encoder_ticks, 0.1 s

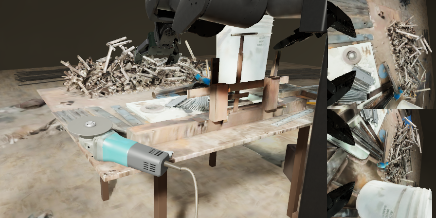R joints 14 -7 -41 -111 14 26 68, 384 -437 224, 76 32 -56, 39 -92 2, 95. L joints 25 15 -3 -137 4 56 -8, 393 187 194, 73 -21 -65, -30 -95 -3, 89. Camera -516 678 350, 83 -48 -29, -51 -86 0
2210,1964,1581,787,2202,2340,2823,95,2332,2218,2014,484,2097,2684,1963,89

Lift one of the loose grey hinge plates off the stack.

2210,1964,1581,787,2202,2340,2823,95,2139,2299,1878,575,2126,2830,1949,69
